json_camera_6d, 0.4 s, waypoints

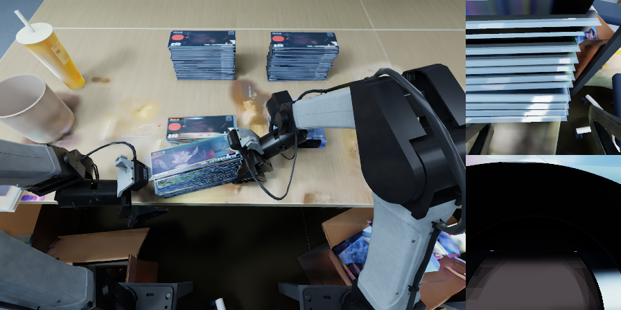R 1 27 579, -81 46 36, -26 -84 47, 90. L -181 92 546, 83 8 55, 28 79 -55, 97. Camera 544, 0 -47 -88
{"right": {"position": [0.001, 0.027, 0.579], "rotation": [-0.522, -0.285, -0.804, -0.264, -0.842, 0.470], "gripper": 0.090}, "left": {"position": [-0.181, 0.092, 0.546], "rotation": [0.482, -0.610, -0.629, 0.285, 0.788, -0.545], "gripper": 0.097}}

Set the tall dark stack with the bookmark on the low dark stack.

{"right": {"position": [-0.002, 0.025, 0.575], "rotation": [-0.493, -0.298, -0.817, -0.263, -0.844, 0.467], "gripper": 0.091}, "left": {"position": [-0.175, 0.065, 0.552], "rotation": [0.440, -0.553, -0.708, 0.299, 0.833, -0.465], "gripper": 0.097}}
